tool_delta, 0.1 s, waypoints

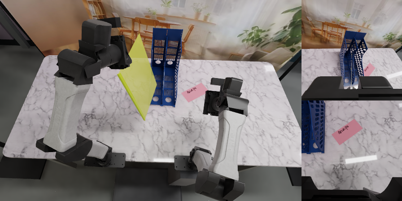R 282 694 330, 7 86 50, 99 0 -14, 50. L -73 466 426, 37 52 77, 92 -29 -25, 3. Camera 894, 1 87 49, 100 -1 0

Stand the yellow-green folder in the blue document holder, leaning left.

R513498493502507498501 L498501505500498499497
